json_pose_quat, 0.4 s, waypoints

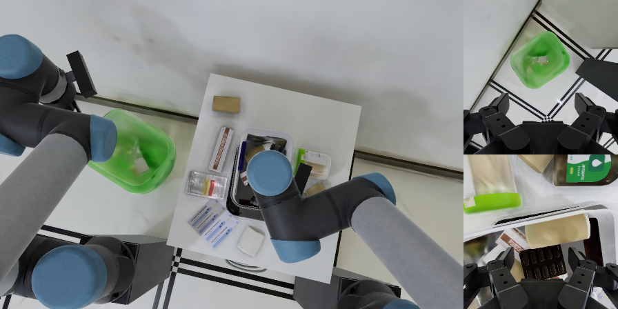R 272 -30 48, 12 -4 -99, -97 21 -13, 69. L 353 427 85, 0 0 -100, -84 -54 0, 85. Camera 125 27 1003, 19 3 -98, 16 -99 0
{"right": {"position": [0.272, -0.030, 0.048], "rotation": [0.036, -0.627, 0.777, -0.055], "gripper": 0.069}, "left": {"position": [0.353, 0.427, 0.085], "rotation": [0.003, 0.879, -0.477, 0.000], "gripper": 0.085}}

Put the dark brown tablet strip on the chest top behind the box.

{"right": {"position": [0.272, -0.031, 0.040], "rotation": [0.034, -0.626, 0.777, -0.054], "gripper": 0.067}, "left": {"position": [0.352, 0.427, 0.085]}}
